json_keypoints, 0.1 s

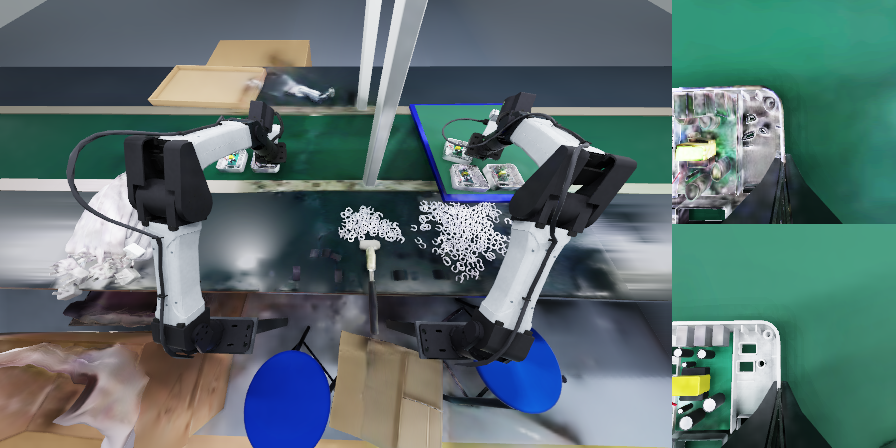R 599 -495 39, 51 -19 -84, -34 -94 0, 2. L 578 230 20, 47 0 -88, 0 -100 0, 2. Camera 57 -5 562, 42 2 -91, 2 -100 -1
{"right": {"points": [538.3, -472.5, 140.2, 602.7, -484.4, 39.2, 595.3, -505.0, 39.2]}, "left": {"points": [521.5, 229.7, 125.4, 578.3, 219.3, 19.6, 578.2, 241.2, 19.7]}}

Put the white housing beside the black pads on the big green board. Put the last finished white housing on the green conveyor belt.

{"right": {"points": [537.6, -472.4, 142.3, 601.9, -484.4, 41.2, 595.2, -503.3, 41.2]}, "left": {"points": [521.5, 229.7, 125.4, 578.3, 220.3, 19.6, 578.2, 240.3, 19.7]}}
